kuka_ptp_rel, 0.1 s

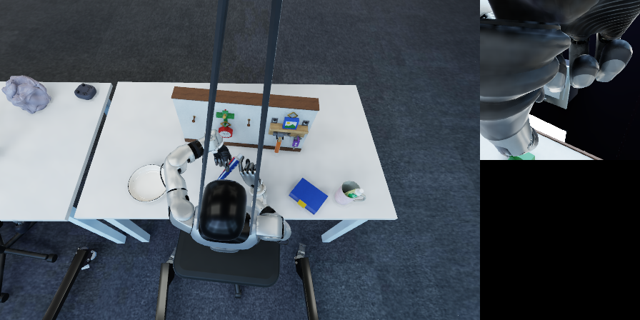R joints -4 -21 47 8 -93 49 -66, 295 -45 175, 88 47 1, -25 45 86, 34, tips -39 70 131, -38 118 130, -32 75 77, -47 78 73, -57 81 60. L joints -80 34 -81 22 -36 47 -70, 258 24 139, -82 -48 -30, 42 -17 -89, 35, tips 12 74 133, 10 122 131, 14 81 76, 29 84 75, 42 84 66. Camera -196 -47 1057, 48 3 -88, 9 -100 2

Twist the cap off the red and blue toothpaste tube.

R: GRIP(38.1)
L: PTP_REL {A1 -0.02, A2 -0.05, A3 -0.02, A4 0.13, A5 0.03, A6 -0.06, A7 -0.06}
L: GRIP(0.0)
